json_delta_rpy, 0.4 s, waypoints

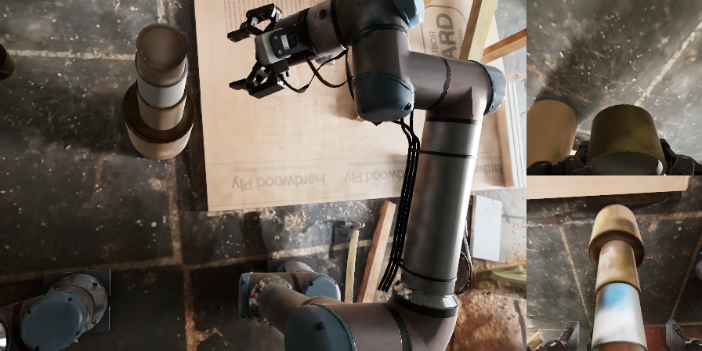R 480 -28 494, 0 64 -77, -100 0 0, 87. L 551 431 266, 29 -50 -82, 87 50 0, 72. Camera 185 97 1118, 14 -27 -95, -3 -96 27

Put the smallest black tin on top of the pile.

{"right": {"position": {"x": 0.0, "y": 0.0, "z": 0.1}, "grip": 1.00}, "left": {"position": {"x": -19.7, "y": -83.4, "z": 171.7}, "rotation": {"roll": 0.1, "pitch": 0.0, "yaw": 0.0}, "grip": 0.36}}
